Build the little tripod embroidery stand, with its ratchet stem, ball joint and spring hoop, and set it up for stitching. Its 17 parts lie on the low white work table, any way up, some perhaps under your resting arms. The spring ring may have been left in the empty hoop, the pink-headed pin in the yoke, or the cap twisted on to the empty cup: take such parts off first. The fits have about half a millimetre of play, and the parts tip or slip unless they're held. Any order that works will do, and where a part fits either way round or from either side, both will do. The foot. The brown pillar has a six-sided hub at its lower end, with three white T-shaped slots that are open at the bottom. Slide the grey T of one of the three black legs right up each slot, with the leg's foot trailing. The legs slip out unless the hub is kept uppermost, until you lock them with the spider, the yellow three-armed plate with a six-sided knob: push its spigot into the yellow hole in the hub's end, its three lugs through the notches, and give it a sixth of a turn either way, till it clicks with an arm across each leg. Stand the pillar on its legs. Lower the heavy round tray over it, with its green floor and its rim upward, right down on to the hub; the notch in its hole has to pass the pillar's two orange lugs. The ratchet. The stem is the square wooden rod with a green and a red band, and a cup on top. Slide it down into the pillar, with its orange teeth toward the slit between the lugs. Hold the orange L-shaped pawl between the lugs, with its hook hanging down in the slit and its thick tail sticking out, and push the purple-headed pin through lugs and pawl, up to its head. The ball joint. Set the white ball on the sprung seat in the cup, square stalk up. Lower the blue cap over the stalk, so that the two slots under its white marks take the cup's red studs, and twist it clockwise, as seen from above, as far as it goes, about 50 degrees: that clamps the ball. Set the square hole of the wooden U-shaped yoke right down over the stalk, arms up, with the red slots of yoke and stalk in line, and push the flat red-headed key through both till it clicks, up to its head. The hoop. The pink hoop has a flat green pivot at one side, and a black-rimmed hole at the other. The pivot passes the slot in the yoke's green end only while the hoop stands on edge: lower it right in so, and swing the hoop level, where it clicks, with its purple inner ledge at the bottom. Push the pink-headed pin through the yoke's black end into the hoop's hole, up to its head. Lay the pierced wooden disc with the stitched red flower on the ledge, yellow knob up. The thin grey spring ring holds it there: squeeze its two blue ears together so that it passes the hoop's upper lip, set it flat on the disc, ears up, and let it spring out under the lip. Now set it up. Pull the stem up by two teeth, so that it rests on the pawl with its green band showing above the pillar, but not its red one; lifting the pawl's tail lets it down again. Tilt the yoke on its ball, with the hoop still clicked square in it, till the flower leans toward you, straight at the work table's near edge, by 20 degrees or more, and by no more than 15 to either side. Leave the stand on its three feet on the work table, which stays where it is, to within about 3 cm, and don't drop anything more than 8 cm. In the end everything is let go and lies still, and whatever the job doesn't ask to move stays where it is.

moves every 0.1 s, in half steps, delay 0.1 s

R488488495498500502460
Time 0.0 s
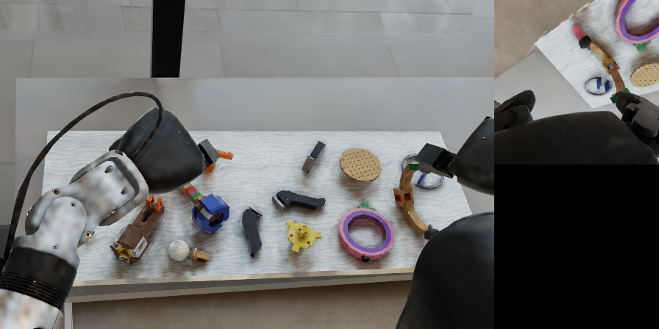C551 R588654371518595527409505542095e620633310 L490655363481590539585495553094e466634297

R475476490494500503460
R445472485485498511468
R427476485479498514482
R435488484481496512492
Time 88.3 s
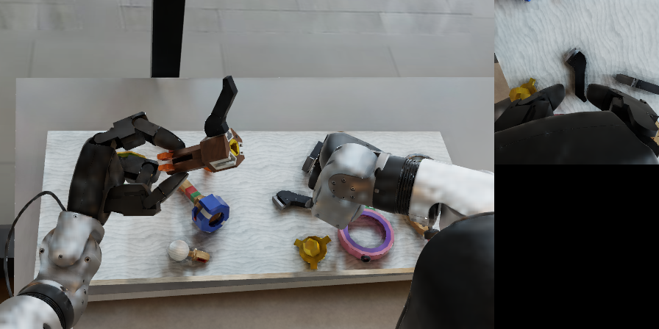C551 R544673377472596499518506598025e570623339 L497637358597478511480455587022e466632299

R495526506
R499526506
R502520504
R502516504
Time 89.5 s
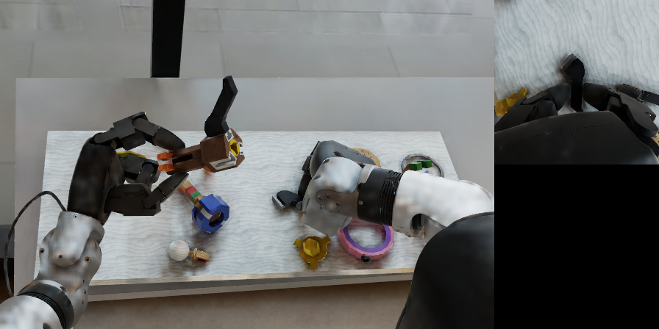C551 R542678378472596501517504598013e568626338 L497637358597478511480455587022e466632299

R502504498498500500491
R502504498498500500491
R502498498
R502490498
R502480498
R498472498
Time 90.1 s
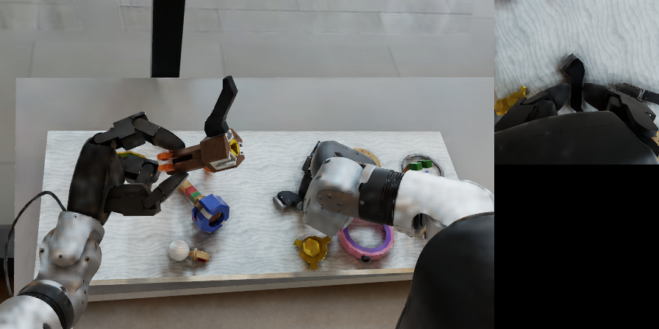C551 R543677377473596499518506598013e568625339 L497637358597478511480455587022e466632299

R496458502e508486503
R494452501
R496462504
R496476504
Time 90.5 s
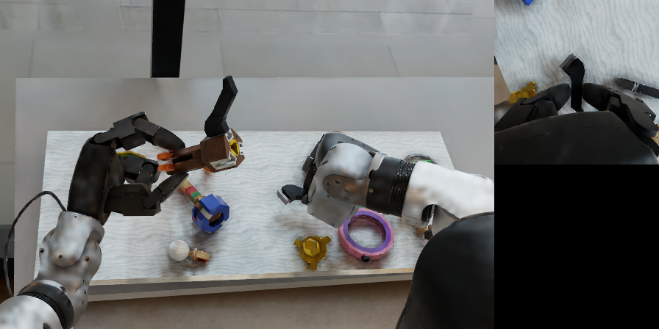C551 R543672377473596499518506598013e570624339 L497637358597478511480455587022e466632299

R496488502
R496490502
R496490504
R496490504
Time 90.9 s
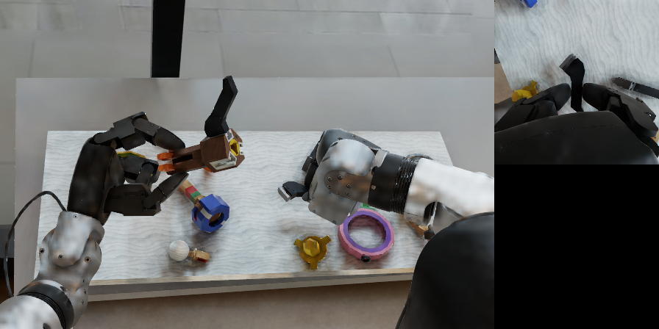C551 R543671377473596499518506598012e570623339 L497637358597478511480455587022e466632299

R496492502
R496496500
hold
hold
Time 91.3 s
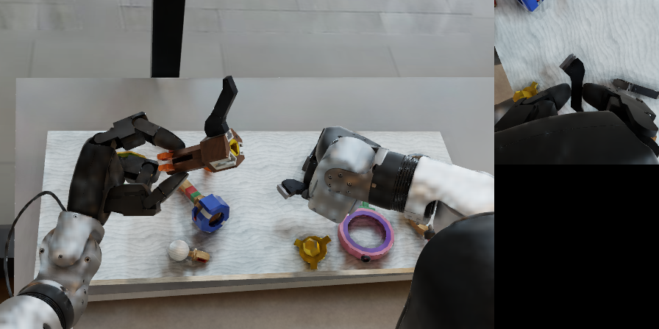C551 R542670377472596500518505598012e571622339 L497637358597478511480455587022e465631299

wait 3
R510486497500498500491 L502480498496504498490
R518472496500494500491 L502458496492506497490
R539458488500482500491 L509440495483514490490
R552450483502474498491 L515432493477520486490
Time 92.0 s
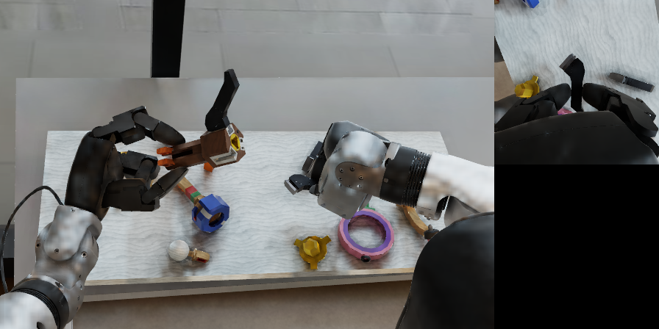C551 R546666378472596500515504599012e577619340 L497631357597479509483459590022e464627297

R560454475502466498491 L517446493472524481490
R555460473502460498491 L517462492470526481490
R538472481504466498491 L512478495477520486490
R540478482504466498491 L513484493477520486490
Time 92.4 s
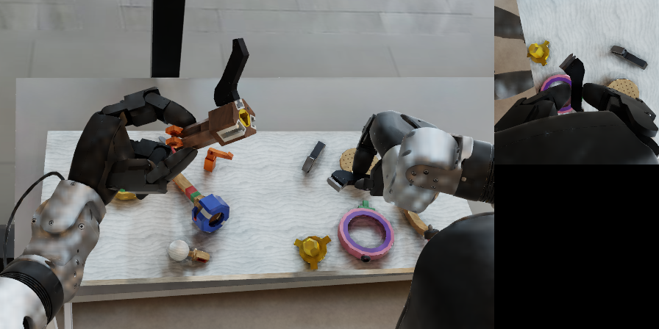C551 R559658375474596497498503600012e592612337 L499624356596471500493475597022e463620295

R550478480504464498491e572454458 L513486493475522486490
R541482488506472499491e556462463 L511488495481516488490
R536488481504466498491 L511492495479518488490
R550490478502462498491 L513496493475522486490e498506496
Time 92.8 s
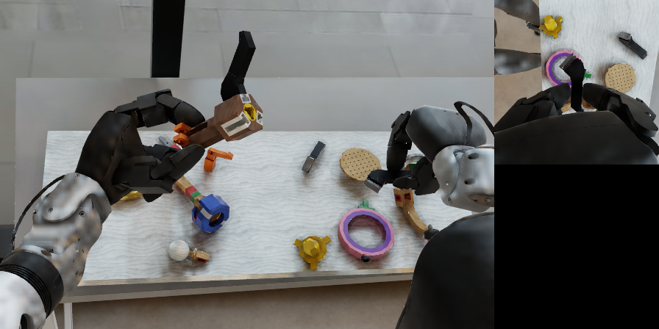C551 R567654372474596494481501598012e604605330 L501623355593464494502488599022e463618294

R541488488504472498491 L509494495481516488490e499508494
R536494483502466496491 L511496495481518488490
R546492482502462496491 L513494493479522486490
R562482484506462497491 L515502491471526483490
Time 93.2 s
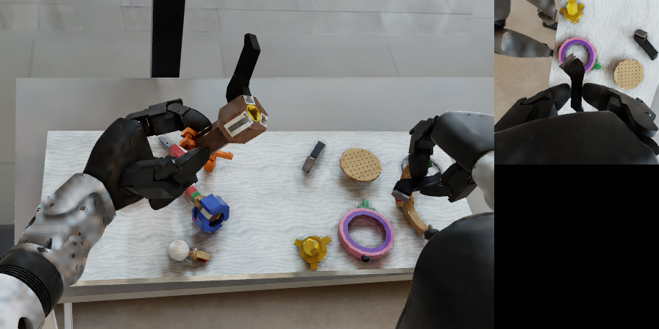C551 R578650370475597494466497594012e612603321 L504623353589457488514502599022e463619294

R550488480503460494491 L515506491470526481490
R527494488501472494491 L515508491470526481490
R511500495500484496491 L515506491472526481490
R498504500500494498491 L515508491472528481490
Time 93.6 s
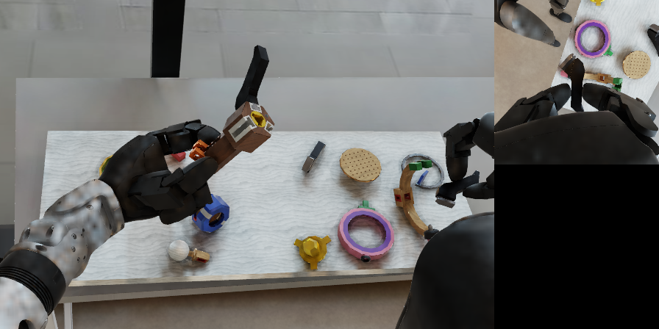C551 R584648367477597491451496587012e618603312 L506626351583446485529518594022e463623295

L515512489470528481490
L513516489467528483490
L513516489470528481490
L515518489468528481490
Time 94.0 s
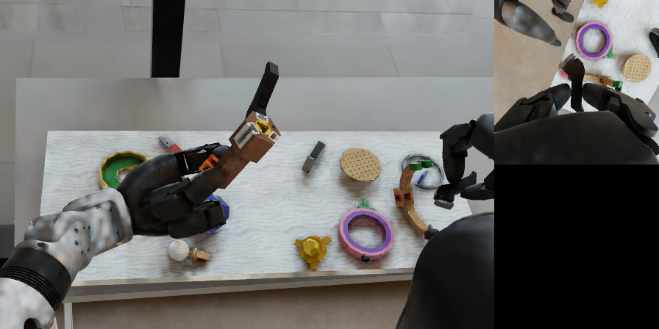C551 R584648367478597491450497587012e618603312 L509629350574435483546531583022e464628297

L515522489468528481490
L515524489465528483490
L515524489467528483490e515540515
L517526488465528483490e517544514
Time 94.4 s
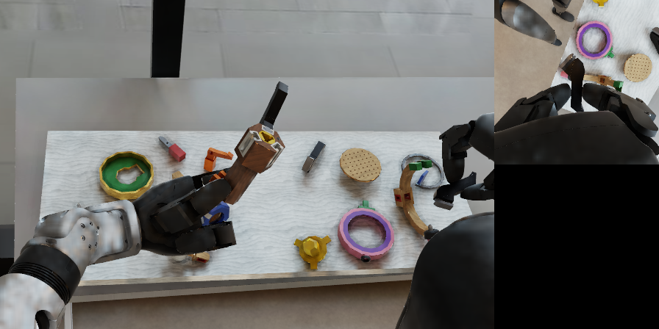C551 R584648367478597491450496587012e618603312 L512634348565425486562540567022e466632300

L515524487467528483490
L513522489469528483490
L515526487468528481490
L517530488467528483490
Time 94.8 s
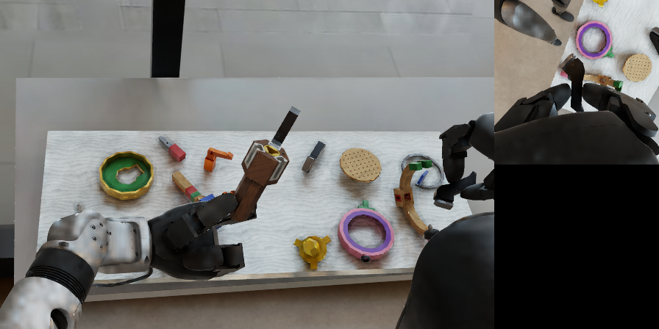C551 R584648367478597491450496587012e618603312 L515639346555417491575544548022e469638303

L517528488467528483490e525534516
L513518491477520488490e521530510
L509514493481518488490
L507510493483516490490
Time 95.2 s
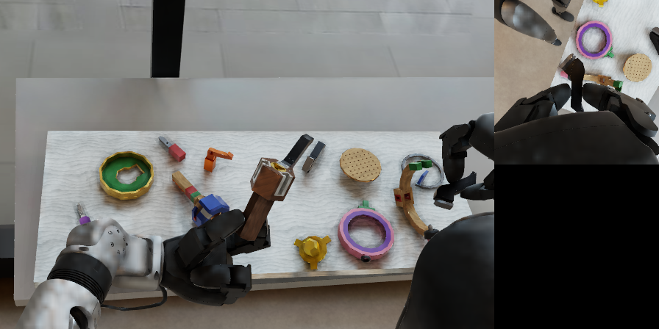C551 R584648367478597491450496587012e618603312 L517643344548412497584544532022e472643305

L511514491481518488490
L509510493485514491490
L511508493485514491490
L513510493481516490490
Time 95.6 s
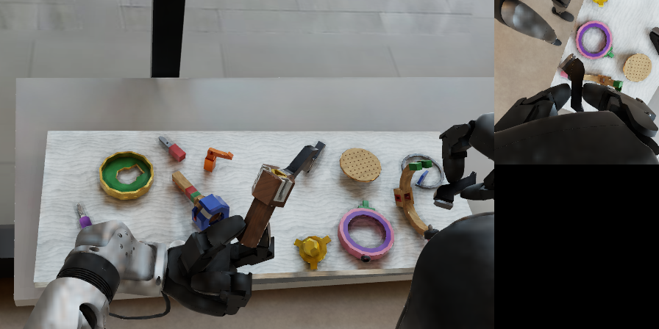C551 R584648367478597491450496587012e618603312 L518645343544410501588543522022e474644307

L515510491479520488490
L511508493483516490490
L509504495489510493490
L506502497494506495490
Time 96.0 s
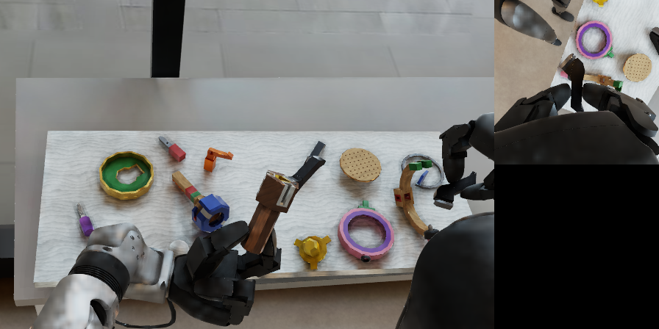C551 R584648367478597491450496587012e618603312 L519647342540409506591541512022e476645308

L506498497496504496490
L504498498
L504498498
L504498498
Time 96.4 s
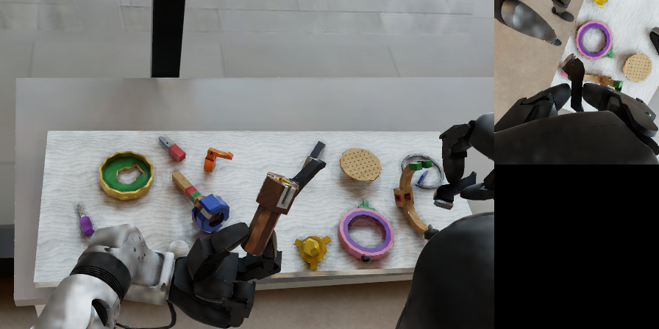C551 R584648367478597491450496587012e618603312 L520647342540409506591540511022e476645308

L504498498
hold
hold
hold
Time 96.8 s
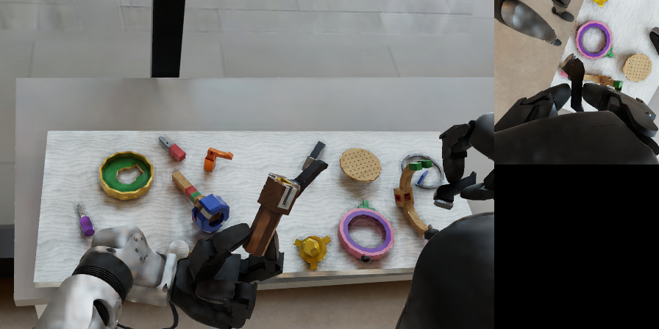C551 R584648367478597491450496587012e618603312 L520647342539408507591540510022e476645309

hold
hold
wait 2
R490482499502494496491
R480466498505488492491
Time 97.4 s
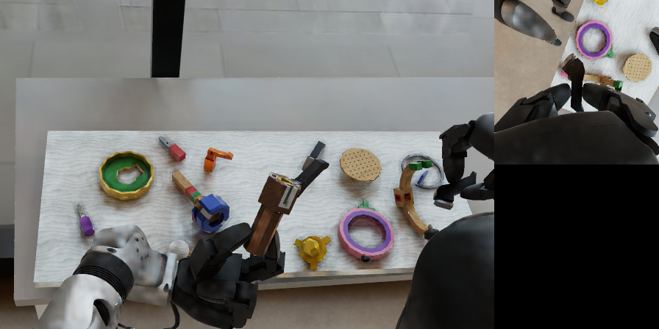C551 R584648368478597491450496586012e618603312 L520647342539408507591539510022e476645309

R460450498507478485491
R448448497510470479491
R442450499512466477491
R440456497512466477491
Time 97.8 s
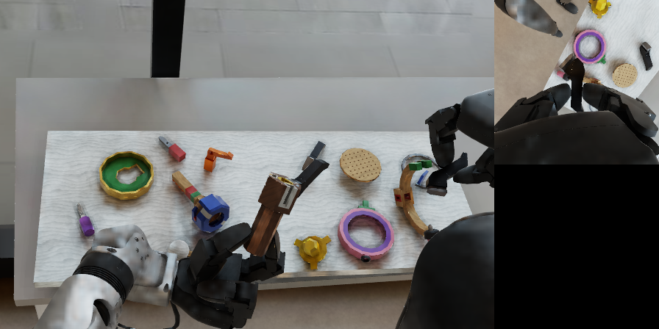C551 R576639367490599495436497577012e616600314 L520647342539408507591539510022e476645309

R442460499512466475491
R442462499512466475491
R442462501514466475491
R444464501514466477491
